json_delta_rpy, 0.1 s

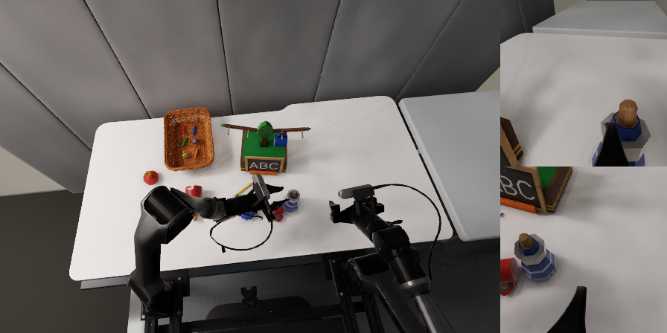R 184 -275 206, 70 7 -71, 12 -99 2, 79. L 250 -105 132, 26 -93 -26, -96 -27 0, 39. Camera -80 21 982, 47 -3 -88, -9 -100 -1

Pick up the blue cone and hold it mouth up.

{"left": {"position": {"x": 1.8, "y": -5.3, "z": -1.1}, "rotation": {"roll": 0.1, "pitch": -0.2, "yaw": 0.2}}}
